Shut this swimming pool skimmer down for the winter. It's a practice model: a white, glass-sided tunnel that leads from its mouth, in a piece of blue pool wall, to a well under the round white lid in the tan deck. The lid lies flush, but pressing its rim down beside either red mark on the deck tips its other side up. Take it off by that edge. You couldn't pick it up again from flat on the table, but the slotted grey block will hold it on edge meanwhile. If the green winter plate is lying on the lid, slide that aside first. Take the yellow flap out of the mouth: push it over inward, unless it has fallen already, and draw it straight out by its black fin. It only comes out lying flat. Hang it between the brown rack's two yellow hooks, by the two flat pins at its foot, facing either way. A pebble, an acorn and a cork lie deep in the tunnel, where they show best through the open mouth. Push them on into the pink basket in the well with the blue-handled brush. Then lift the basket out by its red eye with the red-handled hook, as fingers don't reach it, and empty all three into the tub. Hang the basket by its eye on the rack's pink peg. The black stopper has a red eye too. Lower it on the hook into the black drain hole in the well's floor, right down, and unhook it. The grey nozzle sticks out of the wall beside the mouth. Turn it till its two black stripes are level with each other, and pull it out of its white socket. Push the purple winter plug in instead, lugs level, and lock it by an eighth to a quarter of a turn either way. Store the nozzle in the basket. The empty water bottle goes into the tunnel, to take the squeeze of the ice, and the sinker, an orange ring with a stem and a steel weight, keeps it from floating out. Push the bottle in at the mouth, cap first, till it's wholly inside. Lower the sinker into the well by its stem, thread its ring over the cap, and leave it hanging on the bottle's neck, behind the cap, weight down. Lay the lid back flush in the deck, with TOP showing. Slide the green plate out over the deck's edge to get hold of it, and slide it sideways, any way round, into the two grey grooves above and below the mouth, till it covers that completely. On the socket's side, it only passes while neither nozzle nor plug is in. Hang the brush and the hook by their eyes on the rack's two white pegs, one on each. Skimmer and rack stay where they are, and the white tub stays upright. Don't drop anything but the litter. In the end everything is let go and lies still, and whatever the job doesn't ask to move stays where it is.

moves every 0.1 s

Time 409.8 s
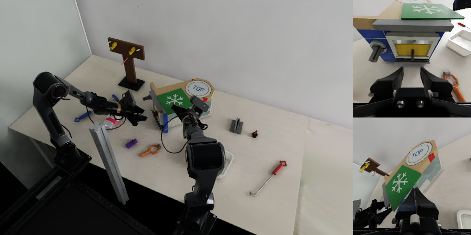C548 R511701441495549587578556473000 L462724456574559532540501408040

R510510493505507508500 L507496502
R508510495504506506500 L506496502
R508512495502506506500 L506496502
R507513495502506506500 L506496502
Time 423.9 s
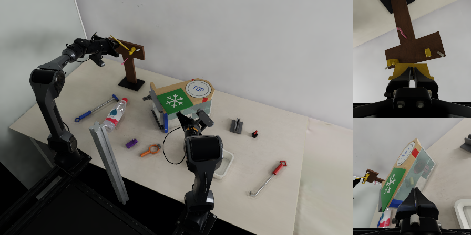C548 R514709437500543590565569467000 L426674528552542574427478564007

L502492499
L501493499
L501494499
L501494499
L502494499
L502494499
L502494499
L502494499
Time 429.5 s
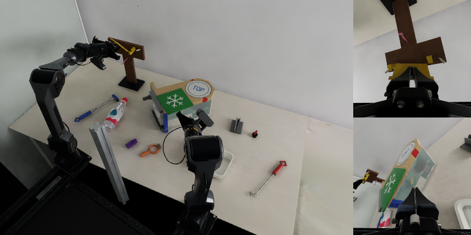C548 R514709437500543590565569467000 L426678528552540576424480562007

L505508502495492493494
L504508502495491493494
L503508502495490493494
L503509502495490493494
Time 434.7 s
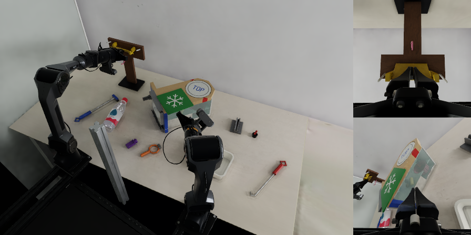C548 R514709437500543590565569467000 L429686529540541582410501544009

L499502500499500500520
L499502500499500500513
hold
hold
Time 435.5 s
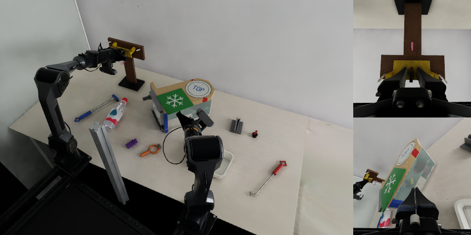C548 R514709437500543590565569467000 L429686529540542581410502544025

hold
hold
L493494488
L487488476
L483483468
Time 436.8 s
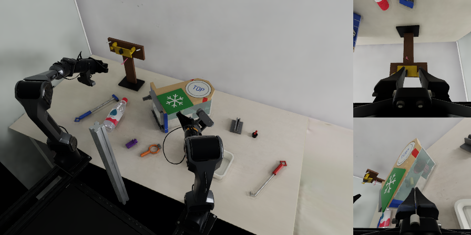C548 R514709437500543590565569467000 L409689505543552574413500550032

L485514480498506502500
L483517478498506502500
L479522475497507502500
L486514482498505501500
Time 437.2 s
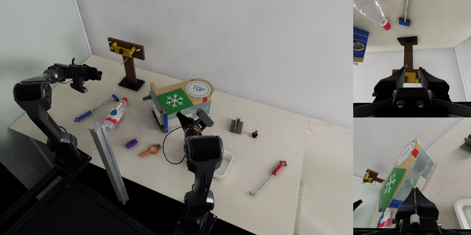C548 R514709437500543590565569467000 L402696499545556569416500554032

L487515481498505501506
L485518479498505501506
L481523475497507501500
L487516482499505500500
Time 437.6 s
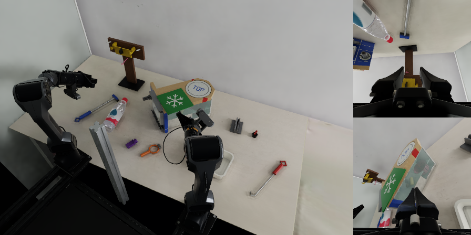C548 R514709437500543590565569467000 L396703492546560565419500558038

L488516482499505500500
L485521479498506501500
L482526476497506501500
L488520481497505500500
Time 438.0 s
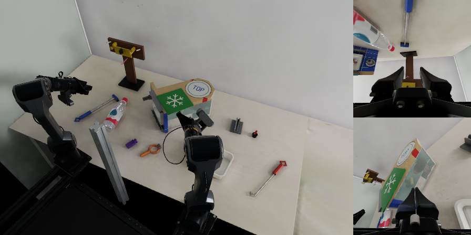C548 R514709437500543590565569467000 L389709486548562562421500561038

L488521480497506501500
L486524477497506501500
L483528473497507501500
L489521479498506500500
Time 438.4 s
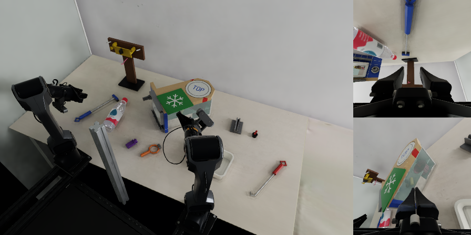C548 R514709437500543590565569467000 L383716480549565558424501565038

L490520479499506500500
L488522477499506500500
L486525474498507500500
L490520479498506500500
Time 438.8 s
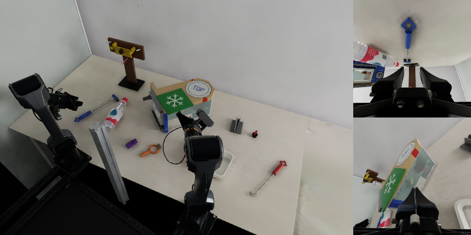C548 R514709437500543590565569467000 L377723473551567554427501568038

L493516481499505500500
L495514482499504499500
L496513483500504499500
L497511485500504499500
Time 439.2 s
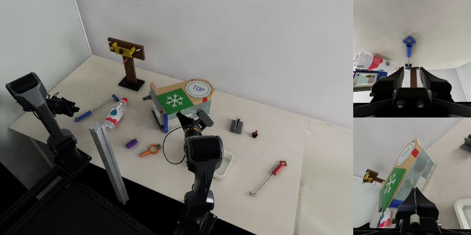C548 R514709437500543590565569467000 L374728468551568552429500570038

L499509488500504498500
L501507490500503498500
L502506491500503498500
L502505491500503498500
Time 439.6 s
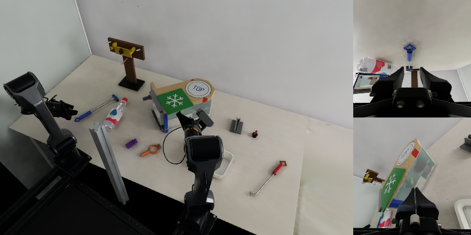C548 R514709437500543590565569467000 L372731466552569551430500571038

L502505491500503498500
L502505491500502498500
L504503494
L505501496
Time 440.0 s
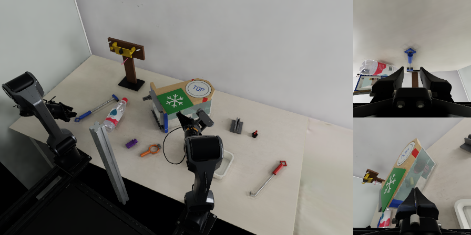C548 R514709437500543590565569467000 L371732464552569550431500572038

L506500497500502498500
L506500497
L506500497
L506500497
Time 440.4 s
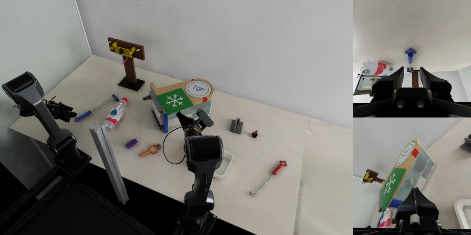C548 R514709437500543590565569467000 L371732464552569550431500572038

L506500498
L506500498
L506500497
L505500497
L505500498
L506499498
L506499498
L506499498
L513509506
L519518512500502498500
L518519514
L515518515
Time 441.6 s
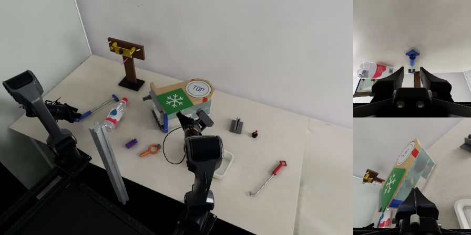C548 R514709437500543590565569467000 L375737467555568548433502574038

L512516513
L510513510
L509511508
L509510507
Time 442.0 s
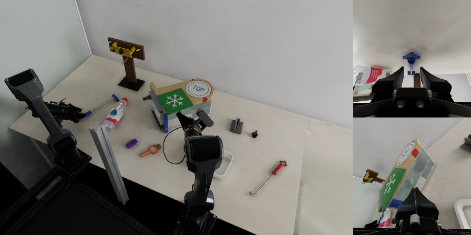C548 R514709437500543590565569467000 L378741470555568548433501574038

L508509506
L506506504
L505505503
L506506503
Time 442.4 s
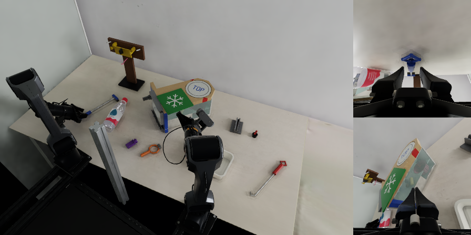C548 R514709437500543590565569467000 L380743472555568548433501574038

L507507504
L507507504500500500500
L505505502
L503503501
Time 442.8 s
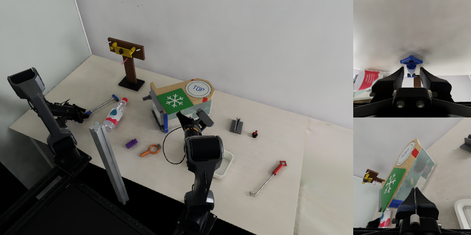C548 R514709437500543590565569467000 L381745473555568548433501574038

L502502500
L502502500500500499462
L502501500500500499462
L502501500500500500477
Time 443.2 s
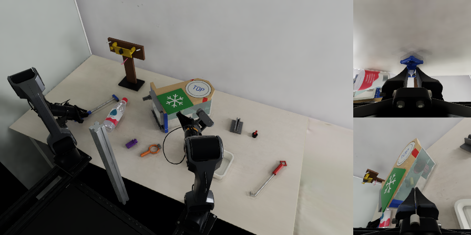C548 R514709437500543590565569467000 L382745473555568548433501574017

L501501500500500500484
L501501500500500500484
L501502500500499500484
hold
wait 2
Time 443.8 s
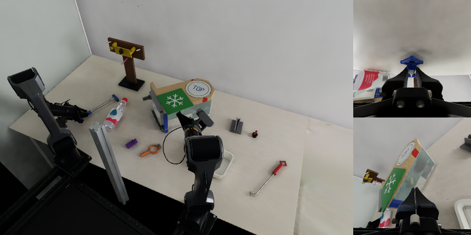C548 R514709437500543590565569467000 L381745473555568549433501574017

hold
L501501499
hold
hold
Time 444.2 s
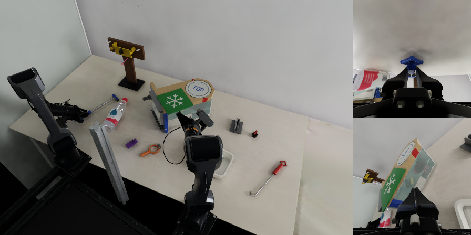C548 R514709437500543590565569467000 L381745474555568549433501574017

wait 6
L502486499
L502470499
L513454493500503499490
L524445487502506499490
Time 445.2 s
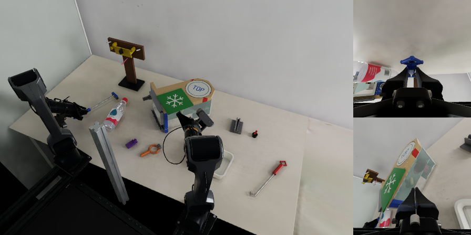C548 R514709437500543590565569467000 L383737472554570548433501574017

L534454481502508499490
L538466478500508499490
L538475477499508500490
L526482485500506500490
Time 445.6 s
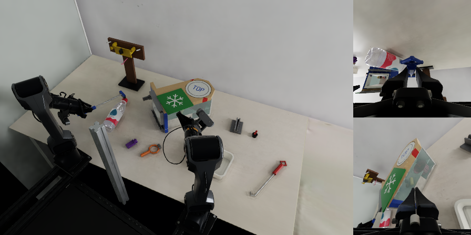C548 R514709437500543590565569467000 L394727465557570543439501579017

L526485483500506500490
L529487480500507501490
L535487476499509501490
L524490483500506501490
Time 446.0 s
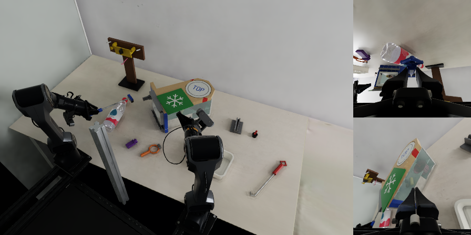C548 R514709437500543590565569467000 L404724458560571537446502584017

L522492483500506502490
L525493480500506502490
L528493477500507502490
L521493482500506501490
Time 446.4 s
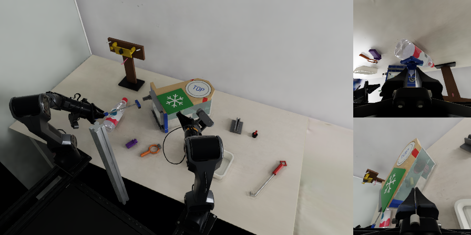C548 R514709437500543590565569467000 L413723451561573531453502588017

L517494485501505501490
L515494487502504501490
L514495488501504501490
L511495490501503501490
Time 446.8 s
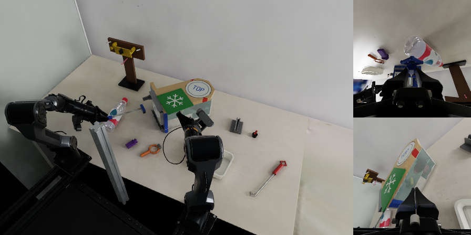C548 R514709437500543590565569467000 L418722446562574527458502591017

L509495492501503501490
L507495494502502501490
L506495495502502500490
L506495496
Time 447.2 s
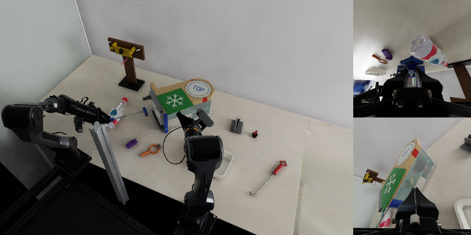C548 R514709437500543590565569467000 L421722443562575525461502592017

L506495496502502500490
L506494497
L504494499
L501495501
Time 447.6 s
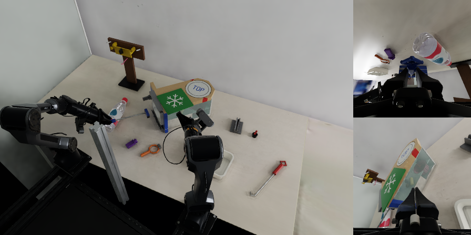C548 R514709437500543590565569467000 L423722441562575524462502592017

L500495502
L499495503
L499495503
L500495503
L500495503
L499495503
L499495503
L500495503
L500495502
L499495503
L499495503
L500495503
L500495503
L499495503
L499495503
L500495503
L500495502
L499495503
L499495503
L500495503
L500495503
L499495503
L499495503
L500495503
L500495502
L499495503
L513494509503501499490
L527492515503501499490
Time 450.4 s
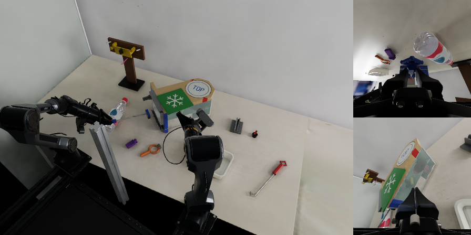C548 R514709437500543590565569467000 L425722441562575523464501593017

L536490522504500498490
L527489522503498497490
L527492524503497497490
L532494524502499497490
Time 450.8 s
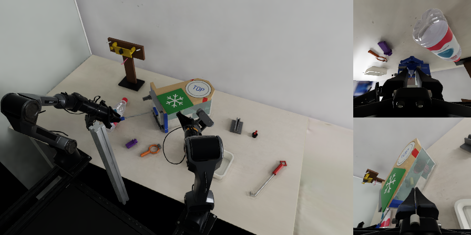C548 R514709437500543590565569467000 L434723446562575523464501593017

L527493521503499497490
L529494524503499497490
L533495526503499497490
L526494521503500498490
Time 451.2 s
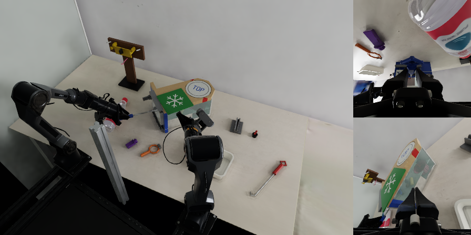C548 R514709437500543590565569467000 L443724452563574523464501593017

L525492519503499498490
L527491517502499498490
L531490518502499497490
L532490518501499497490
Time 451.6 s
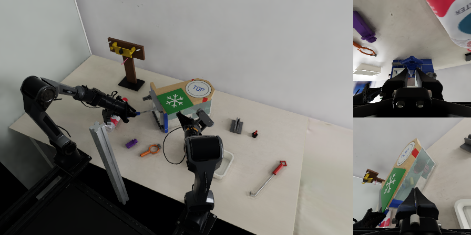C548 R514709437500543590565569467000 L451725456563574524465500594017

L532490518502499497490
L533489517502499497490
L532489517502499497490
L532489518501498497490
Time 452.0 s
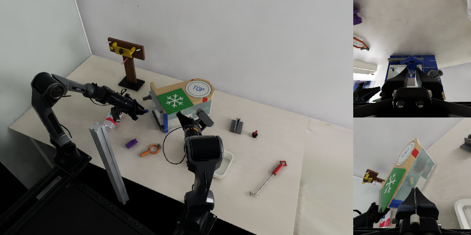C548 R514709437500543590565569467000 L461725460563574524464501593017

L532489518501499498490
L532489517
L532489517502500498490
L532489517503500498490
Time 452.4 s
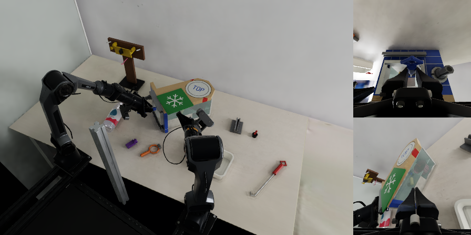C548 R514709437500543590565569467000 L470725463563574523464501593017

L508489507502499498490
L485489498502499498490
L468489491502500498490
L474489494502500497490
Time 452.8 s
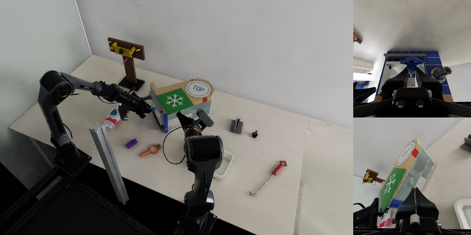C548 R514709437500543590565569467000 L466725462562575524463501593017

L473488493502500497490
L471488490502500497490
L465488487502500497490
L477488492502501497490
